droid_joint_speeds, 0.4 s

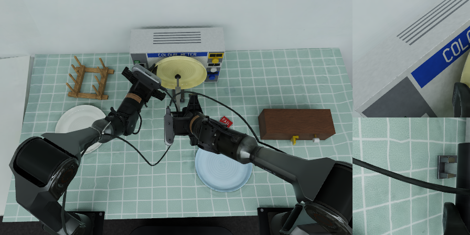R joints 51 94 -59 -40 29 -17, 310 -21 137, 58 24 -78, 80 0 60, 18. L joints -29 106 -50 -14 -41 34, 455 79 168, 92 -34 -21, -40 -79 -46, 2. Camera 3 -5 858, 38 2 -92, 0 -100 -2

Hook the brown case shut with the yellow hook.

[-0.05, 0.01, -0.10, 0.07, 0.04, -0.13, 1.00, 0.00, 0.00, 0.01, 0.00, -0.01, 0.00, 1.00]
